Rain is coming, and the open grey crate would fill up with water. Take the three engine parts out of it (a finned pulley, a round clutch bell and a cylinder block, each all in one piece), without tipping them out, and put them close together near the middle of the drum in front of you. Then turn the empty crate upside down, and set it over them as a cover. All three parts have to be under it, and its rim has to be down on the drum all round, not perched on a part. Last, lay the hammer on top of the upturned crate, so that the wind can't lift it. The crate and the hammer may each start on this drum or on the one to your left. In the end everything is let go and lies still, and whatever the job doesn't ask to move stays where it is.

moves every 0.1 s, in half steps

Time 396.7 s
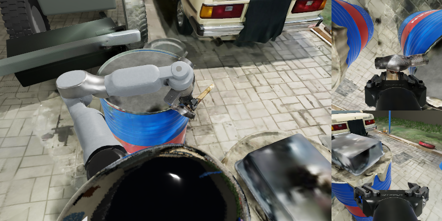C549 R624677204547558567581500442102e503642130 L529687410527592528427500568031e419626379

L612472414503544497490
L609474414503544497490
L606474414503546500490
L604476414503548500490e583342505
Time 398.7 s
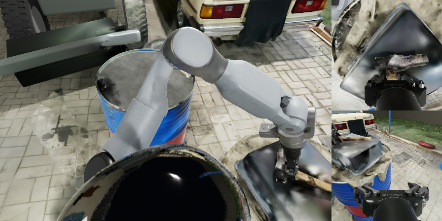C549 R624677204547558567581500442102e503642130 L611686329535592482545501589031e504574361

L508508509
L508502503e504490487
L507496501e503488486
L507490504
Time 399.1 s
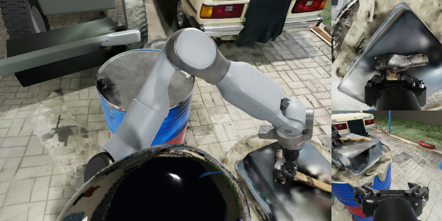C549 R624677204547558567581500442102e503642130 L611688329535592482544500590031e505573360

L507490504
L507490504
L508490503
L507492501
L504494501
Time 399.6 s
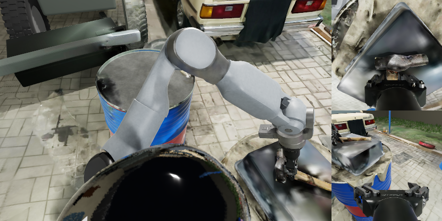C549 R624677204547558567581500442102e503642130 L612687330536592482544500590031e505573360

L503496500
hold
hold
hold
L500500500500500500525
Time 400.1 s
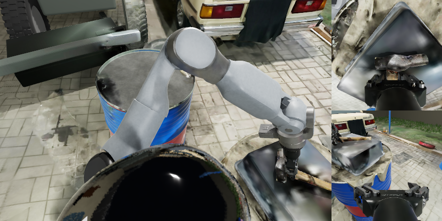C549 R624677204547558567581500442102e503642130 L612686330536592482544500590031e505573360

L500500500500500500525
L500502500500500500522
L490512501500500503507
L490512501
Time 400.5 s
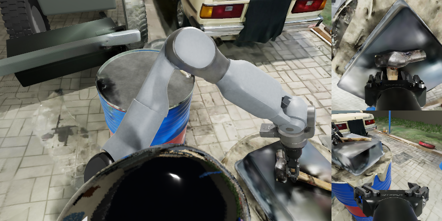C549 R624677204547558567581500442102e503642130 L613685330537591482544499590055e505573360

L493508501
L496506499
L497504500
L492482503
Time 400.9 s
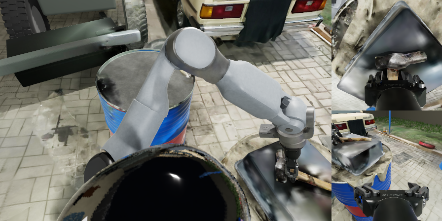C549 R624677204547558567581500442102e503642130 L612686330537591482544500590055e505573360

L484460507
L483426511
L479408510e455438463
L486414508e463436452
